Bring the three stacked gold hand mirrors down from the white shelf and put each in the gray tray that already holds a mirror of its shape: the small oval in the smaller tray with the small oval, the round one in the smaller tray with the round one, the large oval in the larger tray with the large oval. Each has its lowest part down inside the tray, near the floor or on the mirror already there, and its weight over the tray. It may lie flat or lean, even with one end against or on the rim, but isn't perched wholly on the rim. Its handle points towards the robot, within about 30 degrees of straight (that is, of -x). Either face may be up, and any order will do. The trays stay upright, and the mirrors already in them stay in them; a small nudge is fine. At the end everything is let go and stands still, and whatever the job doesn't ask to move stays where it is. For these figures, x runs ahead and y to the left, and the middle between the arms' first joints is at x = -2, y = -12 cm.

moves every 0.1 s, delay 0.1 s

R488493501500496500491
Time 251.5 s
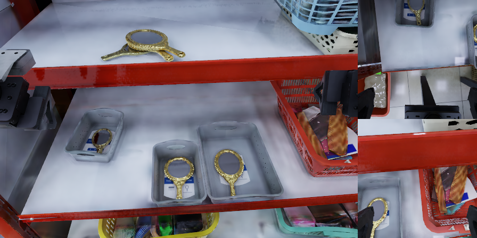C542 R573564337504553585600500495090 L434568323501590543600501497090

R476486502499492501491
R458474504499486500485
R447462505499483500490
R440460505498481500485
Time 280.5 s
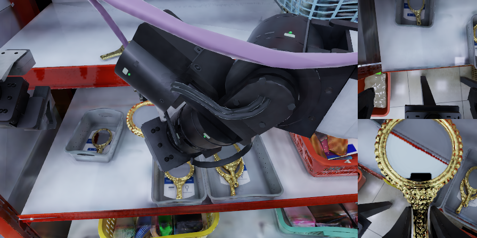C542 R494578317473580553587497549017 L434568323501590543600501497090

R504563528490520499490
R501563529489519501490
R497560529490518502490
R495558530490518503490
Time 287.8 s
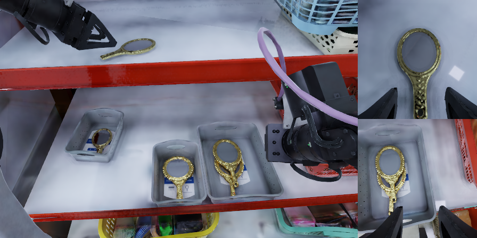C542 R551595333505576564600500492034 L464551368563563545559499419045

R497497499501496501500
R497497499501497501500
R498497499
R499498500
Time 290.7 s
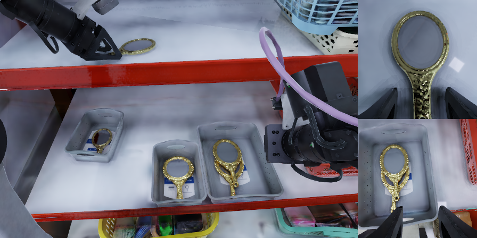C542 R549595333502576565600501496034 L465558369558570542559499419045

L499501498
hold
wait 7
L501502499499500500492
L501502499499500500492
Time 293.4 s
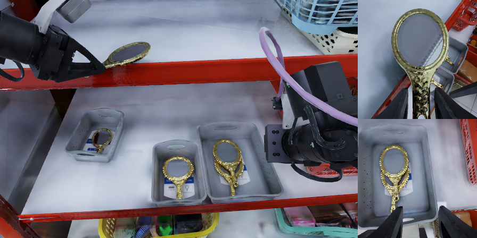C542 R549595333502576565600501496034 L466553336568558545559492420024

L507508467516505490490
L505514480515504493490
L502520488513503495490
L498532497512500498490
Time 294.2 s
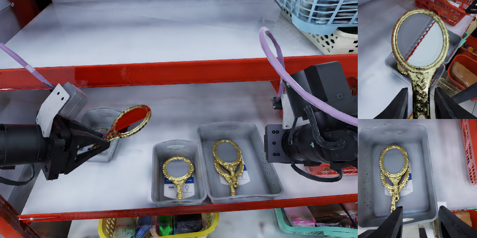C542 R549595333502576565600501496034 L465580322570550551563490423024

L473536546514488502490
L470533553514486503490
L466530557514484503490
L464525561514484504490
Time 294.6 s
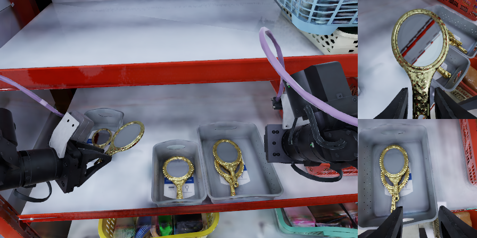C542 R549595333502576565600501496034 L460598330565549558571489430024

L463520563515483505490
L463514566516484505490
L464510568516484506490
L468500563517487506490
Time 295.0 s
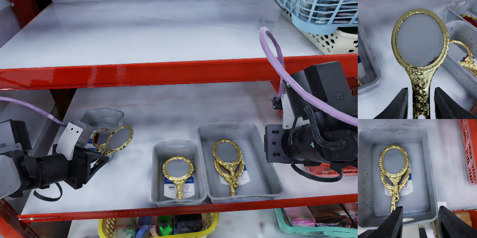C542 R549595333502576565600501496034 L451614343555551566581486443024

L473493556518489506490
L481483541517492505490
L487478530516496505490
L492477521514498504490
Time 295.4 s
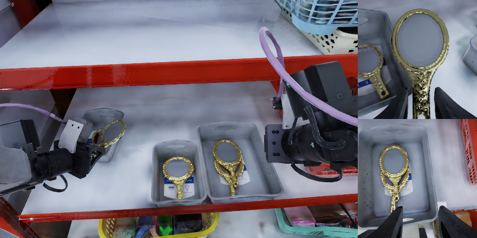C542 R549595333502576565600501496034 L445619355546549574587492452024

L495481516511499503490
L496484514509500503490
L497485512508500503490
L497487511507500502490
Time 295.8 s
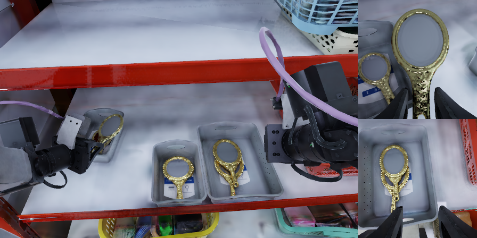C542 R549595333502576565600501496034 L444617357544546577588495452024

L497489509506500502490
L497491507505500502490
L498493505503501501490
L499495504
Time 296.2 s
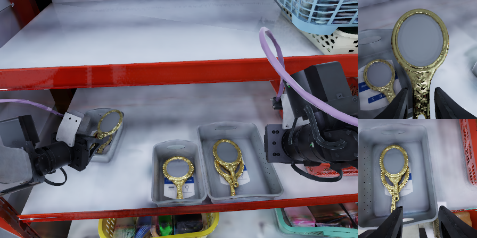C542 R549595333502576565600501496034 L444615358544544579588498452024

L500498502
hold
L501502498
L501501498
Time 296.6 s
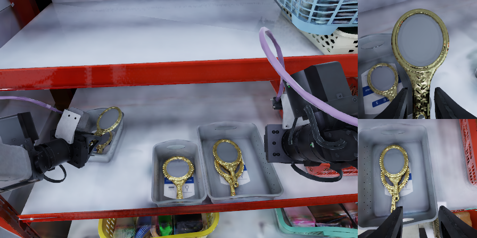C542 R549595333502576565600501496034 L443614360544543579588499452024

L501501498
L502501498
L502501498
L501502498
L501502498
L501501499
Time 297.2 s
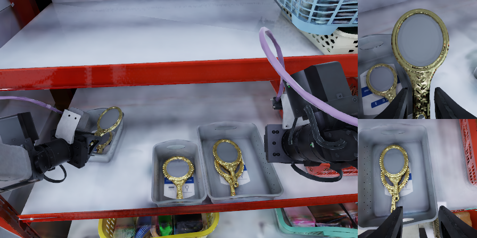C542 R549595333502576565600501496034 L443614359544543579587499452024

L501501499
hold
hold
hold
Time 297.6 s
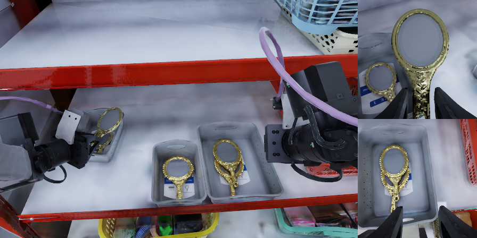C542 R549595333502576565600501496034 L444614359544543579587498452024

hold
L496503507500498501490
L493507515499497501490
L489511526498496502490
L485510536499494503490
L483506539499494505490
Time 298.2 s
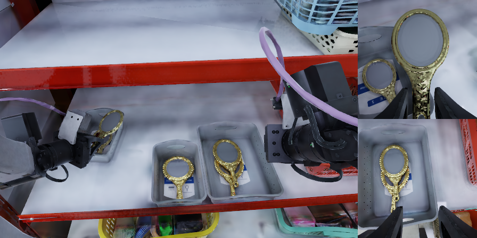C542 R549595333502576565600501496034 L443618362544546577588496452024

L482504538497493505490
L484503531495492506490
L486506524492491506490
L488513510487489505490
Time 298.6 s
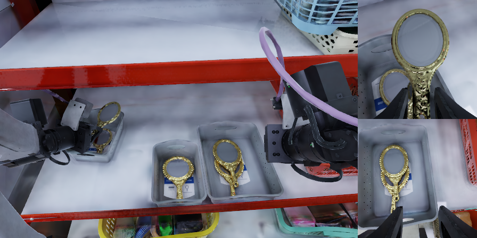C542 R549595333502576565600501496034 L438618375538550578590501456024

L488517502484487505490
L487519495480483506490
L487518491478481506490
L488516492477479507490
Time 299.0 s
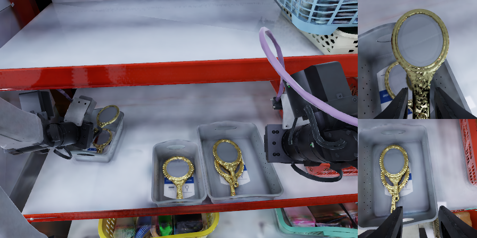C542 R549595333502576565600501496034 L437623375529562573593499463024

L487513493477478507490
L488516496478478506490
L488522496479479505490
L489526495483482504490
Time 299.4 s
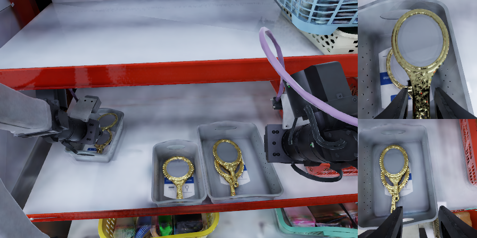C542 R549595333502576565600501496034 L436625375515576563598499478024

L490528492486485503490
L491518493491489503490
L491508498495492502490
L493503500498494502490
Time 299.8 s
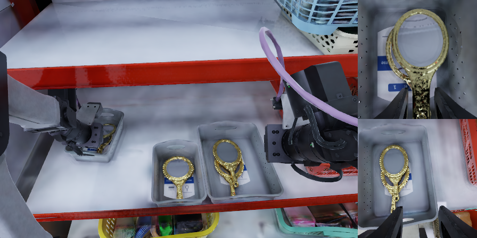C542 R549595333502576565600501496034 L435632373507584553599499489024

L494502502499496502490
L495502501499496502490
L495502501499496502490
L496502501499497501490
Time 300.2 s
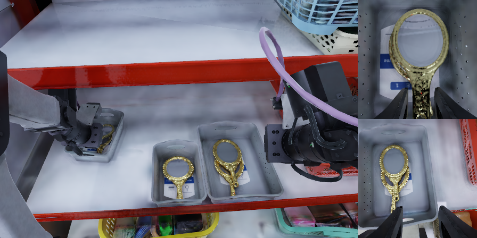C542 R549595333502576565600501496034 L434632373505585553600499491024

L498501501
hold
hold
hold
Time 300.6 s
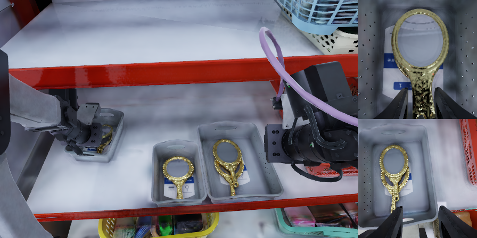C542 R549595333502576565600501496034 L434633373504585553600500493024

hold
L500500500500500500514
L500500500500500500513
L500499501500500500511
hold
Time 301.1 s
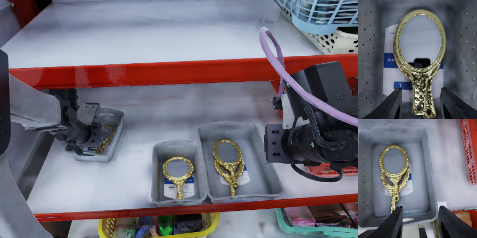C542 R549595333502576565600501496034 L434633373504585553600500493036

L501492504506502499500
L502485508513503499500
L504482518521506498500
L507479526526508497500
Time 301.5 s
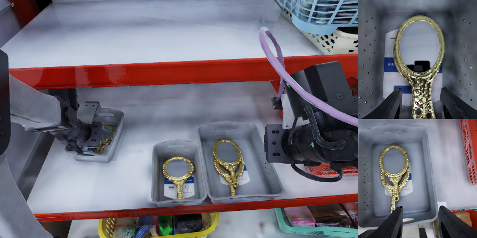C542 R549595333502576565600501496034 L434632375505582557600499492036

L507473527531509496500
L506469523534509496500
L504471507531507497500
L504468496530506497500
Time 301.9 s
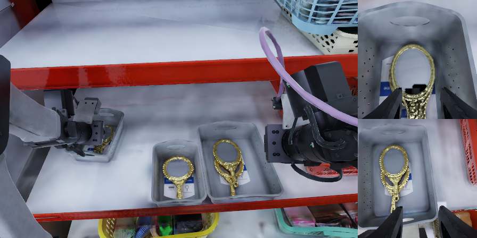C542 R549595333502576565600501496034 L436629379513565575599497486036

L501466487525504498500
L499462482522502499500
L497462480516501501500
L497469475510501501500
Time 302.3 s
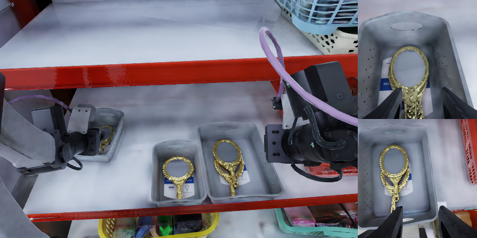C542 R549595333502576565600501496034 L436624373515554583599498484036

L497476471503500501500
L497485466497500501500
L499492463492501501500
L499498460489501501500
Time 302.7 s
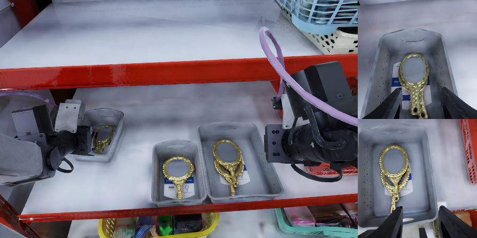C542 R549595333502576565600501496034 L434613366512549587599500487036

L500502455486501501500
L500502451485500501500
L500498445483500501500
L499495441482500501500
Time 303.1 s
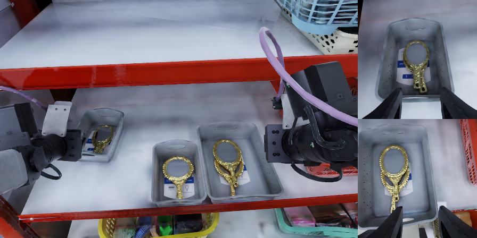C542 R549595333502576565600501496034 L433610355509556582599501489036

L500490438481499500500
L502489435481499500500
L506494440482500498500
L508499446483501498500
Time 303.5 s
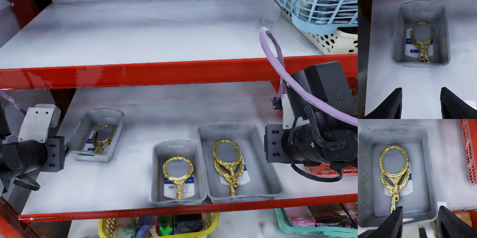C542 R549595333502576565600501496034 L429601337501567574600503495036

L510506463487503497500
L511508478491504497500
L509506489495504497500
L506501495499504499500
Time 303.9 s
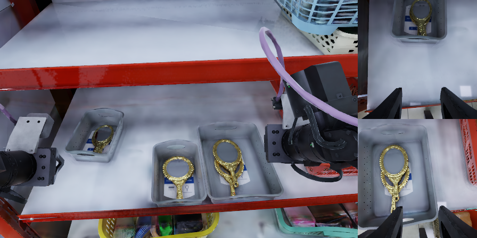C542 R549595333502576565600501496034 L431602329503575566600500495036

L504499498501503500500
L503497499501503500500
L502497500
L501497500
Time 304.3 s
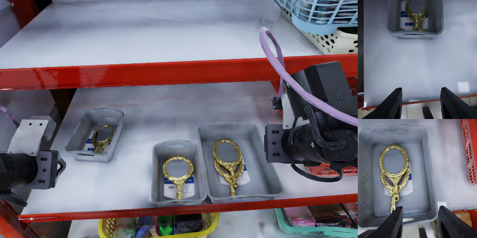C542 R549595333502576565600501496034 L432602328505575566600500493036

L501498501
hold
hold
hold
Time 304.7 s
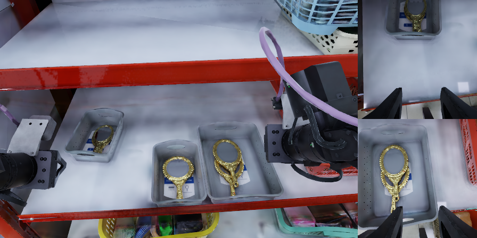C542 R549595333502576565600501496034 L432602328505575566600500492036

hold
hold
hold
hold
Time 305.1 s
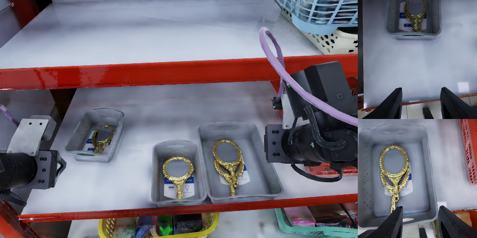C542 R549595333502576565600501496034 L432602328505575566600500492036

hold
hold
hold
hold
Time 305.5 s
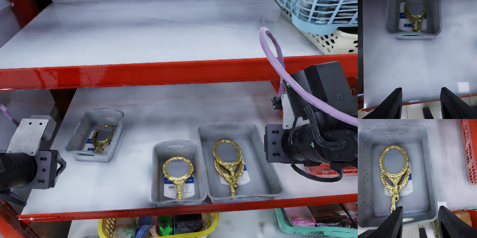C542 R549595333502576565600501496034 L432602328505575566600500492036

hold
hold
hold
hold
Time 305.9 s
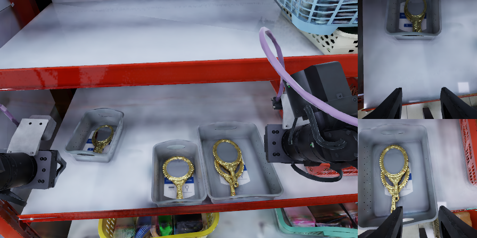C542 R549595333502576565600501496034 L432602328505575566600500492036

done
